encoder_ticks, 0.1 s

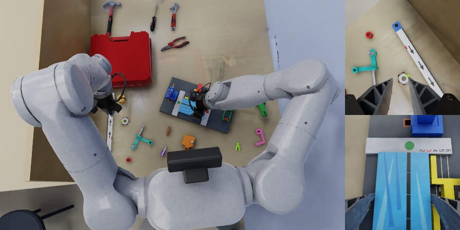R joints 13 -56 -59 -106 89 15 -1, 362 -91 41, 16 35 -92, 90 -43 0, 74. L joints -47 -79 94 -102 62 -38 35, 329 275 179, -27 5 -96, 58 80 -12, 21. Camera 22 50 1057, 30 -3 -95, -10 -99 0
2192,1414,1375,840,3065,2217,2033,74,1517,1150,3115,886,2757,1616,2447,21

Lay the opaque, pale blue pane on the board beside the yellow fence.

2187,1412,1375,844,3063,2213,2033,33,1517,1150,3115,886,2757,1616,2447,21
